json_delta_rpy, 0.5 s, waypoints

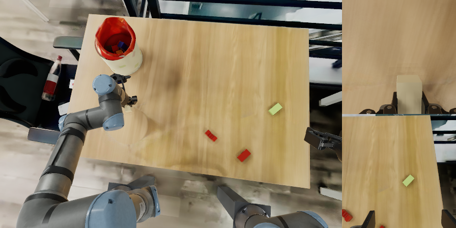R 377 -355 415, 47 1 -88, 1 -100 -1, 87. L 464 340 54, -1 0 -100, 28 -96 0, 31. Camera 266 29 1027, 18 9 -98, 13 -99 -7

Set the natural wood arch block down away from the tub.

{"left": {"position": {"x": 87.7, "y": -102.7, "z": 11.8}, "rotation": {"roll": 0.1, "pitch": -0.2, "yaw": -7.2}, "grip": 0.00}}
